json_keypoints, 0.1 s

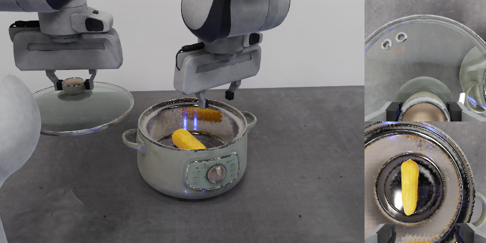R 360 -65 189, 0 0 -100, 51 -86 0, 59. L 368 227 228, 0 0 -100, 0 -100 0, 46. Camera -318 59 506, 88 -7 -48, -7 -100 0
{"right": {"points": [360.3, -65.6, 309.2, 339.7, -31.1, 189.4, 380.3, -99.3, 189.1]}, "left": {"points": [367.9, 225.9, 347.5, 367.8, 193.7, 227.4, 368.0, 259.3, 227.7]}}

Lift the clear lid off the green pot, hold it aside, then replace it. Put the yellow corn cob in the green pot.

{"right": {"points": [356.1, -99.0, 317.1, 335.6, -63.9, 197.3, 376.5, -132.8, 196.9]}, "left": {"points": [367.9, 191.2, 348.4, 367.8, 161.9, 228.3, 367.8, 220.8, 228.4]}}
